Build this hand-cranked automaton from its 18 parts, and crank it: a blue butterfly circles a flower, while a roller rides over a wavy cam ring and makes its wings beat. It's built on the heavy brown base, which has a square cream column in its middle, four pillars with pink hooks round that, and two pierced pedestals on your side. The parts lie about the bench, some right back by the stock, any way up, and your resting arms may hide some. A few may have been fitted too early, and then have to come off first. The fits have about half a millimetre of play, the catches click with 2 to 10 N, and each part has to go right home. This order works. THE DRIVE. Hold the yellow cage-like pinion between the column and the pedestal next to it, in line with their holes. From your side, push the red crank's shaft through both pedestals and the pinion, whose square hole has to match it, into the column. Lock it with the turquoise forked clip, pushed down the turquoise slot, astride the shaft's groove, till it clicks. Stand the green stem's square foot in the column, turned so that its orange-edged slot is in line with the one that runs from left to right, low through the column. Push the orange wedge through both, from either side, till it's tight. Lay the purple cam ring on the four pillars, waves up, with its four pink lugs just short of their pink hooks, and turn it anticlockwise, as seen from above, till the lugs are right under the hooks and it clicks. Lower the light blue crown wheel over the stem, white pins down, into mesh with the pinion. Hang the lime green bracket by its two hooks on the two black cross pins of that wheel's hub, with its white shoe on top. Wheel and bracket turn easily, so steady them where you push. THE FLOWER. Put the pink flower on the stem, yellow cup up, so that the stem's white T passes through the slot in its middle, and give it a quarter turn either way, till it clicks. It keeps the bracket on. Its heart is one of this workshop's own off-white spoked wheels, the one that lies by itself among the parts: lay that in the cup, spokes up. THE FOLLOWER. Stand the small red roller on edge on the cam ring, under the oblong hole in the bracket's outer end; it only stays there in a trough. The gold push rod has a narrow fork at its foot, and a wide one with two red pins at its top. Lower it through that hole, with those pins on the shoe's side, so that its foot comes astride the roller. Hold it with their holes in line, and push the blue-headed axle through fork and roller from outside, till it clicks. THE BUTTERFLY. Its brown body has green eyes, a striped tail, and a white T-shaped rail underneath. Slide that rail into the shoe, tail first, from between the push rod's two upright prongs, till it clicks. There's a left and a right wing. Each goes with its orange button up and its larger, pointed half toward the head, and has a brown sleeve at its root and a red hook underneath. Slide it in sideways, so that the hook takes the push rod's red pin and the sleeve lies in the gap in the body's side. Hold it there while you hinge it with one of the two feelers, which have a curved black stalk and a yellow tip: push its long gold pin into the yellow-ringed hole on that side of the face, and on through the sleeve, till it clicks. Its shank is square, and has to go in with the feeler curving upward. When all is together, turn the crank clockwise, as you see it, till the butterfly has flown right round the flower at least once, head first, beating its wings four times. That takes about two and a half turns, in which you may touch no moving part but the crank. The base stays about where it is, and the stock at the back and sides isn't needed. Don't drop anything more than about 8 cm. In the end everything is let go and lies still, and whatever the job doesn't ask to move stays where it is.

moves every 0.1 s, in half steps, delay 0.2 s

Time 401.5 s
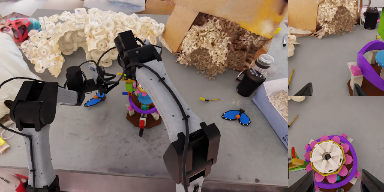C553 R509626371526577558590503457054 L468663404590513542542500409046

R626542503520540515500 L457602601477478536500
R626542505523540517500 L470576573483486525500
R626542505523538517500 L480558547486492516500
R626542509524538515500 L487544520489496510500
R624544509524538515500 L491536505491498505500
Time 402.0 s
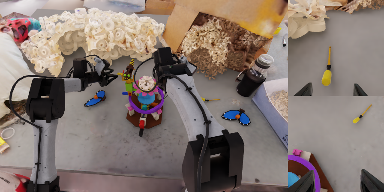C553 R539641367540578549574504433054 L462676426579532553555503417046

R624546507524538513500 L492528499492500503500
R626548509524538511500 L494526499494500503500
R630552508524538511500 L494524501
R631564510521538509500 L492522501
R632576508517538510500 L494518501
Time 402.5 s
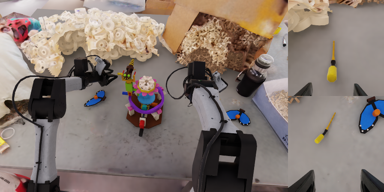C553 R568654364550577540552511415054 L462679428577535553556502417046

R632578506516538510500 L494512499
R624570507515536508500 L498504500
R616564506515534506500
R582544509513522506500
R556526512511514505500
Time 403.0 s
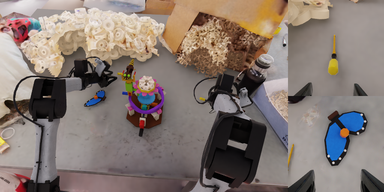C553 R594669360557577528528514405054 L461682428577537552556500417046

R527502521510506503500
R513492524510502503500
R504492526510500503500
R503494522510500503500
R501494522508500503500
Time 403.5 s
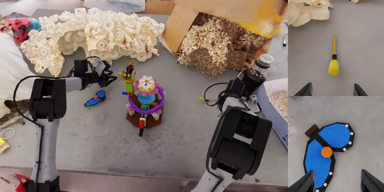C553 R606677357559578521517513402054 L461681428577537552556501417046

R501496520508500503500
R500496518508500503500
R499498510506500503500
R501500506
R501500504
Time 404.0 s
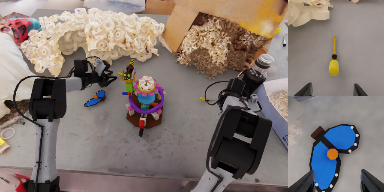C553 R606677359558578523517517403054 L461681428577537552556501417046

hold
hold
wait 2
R509508507500498498491 L513502508500498498495
R518516514499496496491 L527506517499496496495
R516516514499496496483 L523504517499496496494
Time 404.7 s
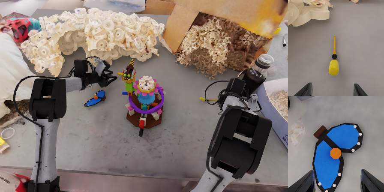C553 R606677360557578525517518403052 L461681428577537552556501417046

R517520510499496496488 L529506518500496498495
R519516507500496498493 L527502519
R521516507 L523500521
R519516505 L519500518
R513512504 L514502512
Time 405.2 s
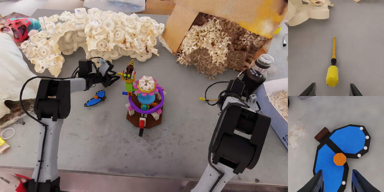C553 R608681363558578526517519403034 L465684431576537553557500418038

R510512503 L512502513
R510512503498498498500 L512500513
R512514500 L512500513500500500500
R512514498498500500500 L512500511
R510508497 L509500507
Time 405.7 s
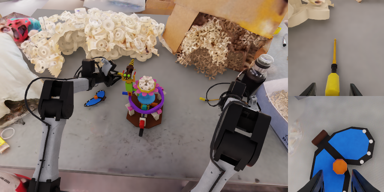C553 R610684363558578526518519403033 L468685433576537553557500418038

R508504499 L506504501
R506500499 L504506497
L502504498
L502504498
R502502498 L502504498
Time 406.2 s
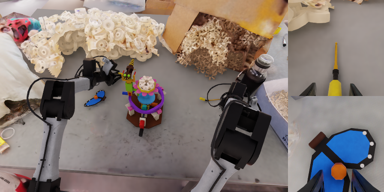C553 R611685363557578525517519403033 L469685434576536554557501418038

hold
hold
hold
hold
hold
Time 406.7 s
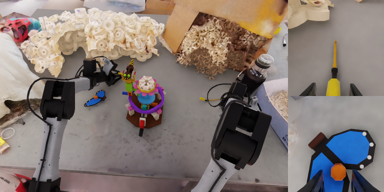C553 R611685363557578525517519403033 L469686434576537553557500418038

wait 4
R500500498500500500491 L500498502502500500491
R500500500500500500491 L500498502502500500491
R500502498500500500482 L500498502502500500482
R500500498500502500484 L500498502502500500482
R500502498500500500487 L500498500502500500484
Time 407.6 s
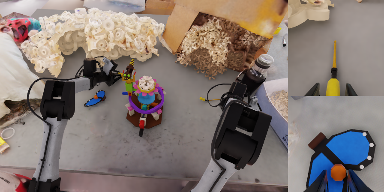C553 R612685363558578525518518403022 L469686434576537553557500418026

R500502498498500500488 L500498500502500500489
R500502498500500500493 L500498500502500500490
R500500498500500500493 L500498500502500500495
R500502498498500500493 L500498500502500500495
L500500500500500500495
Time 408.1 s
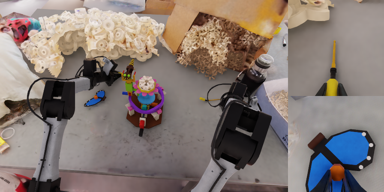C553 R612685363558578525518519403016 L469686434576537553557500418012

hold
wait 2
R495496493494500503490 L500492498
R490490485491498505490 L500482498
R471472498487486508490 L497464490498498502490
R453454512485474508490 L496446484498496502490
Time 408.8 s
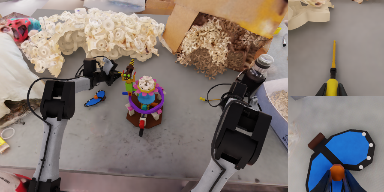C553 R612685363557578525518518403016 L469685434576536554557500418012

R421434541483452510490 L493426463501492506490
R394416569485434510490 L490404445505488507490
R367400589487418510490 L489394421507484509490
R353394593489410510490 L486388411511480509490
R343394576491408509490 L481394394510478511490
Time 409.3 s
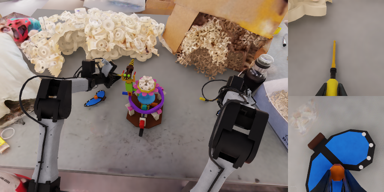C553 R602681369547584527537509408016 L468683426573542554561498421012

R339398563491408509490 L478402384506476511490
R332400543491408507490 L474412372502474514490
R329396536493408507490 L473420364498472514490
R327396522495408507490 L473428360496472517490
R325396508497408506490 L470438359494472515490
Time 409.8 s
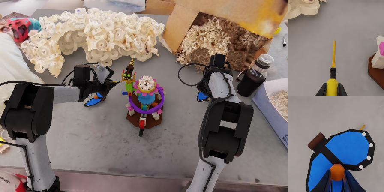C553 R574666386522588542581507441016 L465668401562549562570502428012

R325402492499408506490 L465446360492468517490
R323404478499408508490 L459456360490466517490
R323402464501408508490 L462456374495460519490
R326396455503408510490 L464458386497456519490
R333398444507410509490 L482454410502448518490
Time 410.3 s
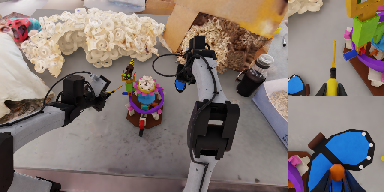C553 R543650391495589546599509493016 L463653373548553570579509439012

R338402438509414509490 L492450430506442517490
R359424441509428509490 L508450444514440514490
R376434448509442509490 L516436455524440511490
R409458468509464509490 L523420464535446501490
R433472483509480509490 L530416472538452495490
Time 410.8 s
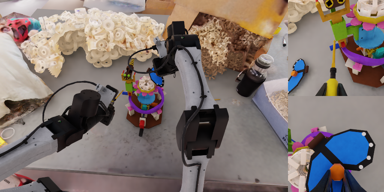C553 R514635386470586542590510543016 L471643354529552580588519456012

R458486490507490507490 L521436489529462494490
R472490490505494507490 L517448504523472493490
R479480491505494507490 L498464516516480496490
R481468491507496507490 L488476518510486499490
R482466488507496507490 L486480514506490499490
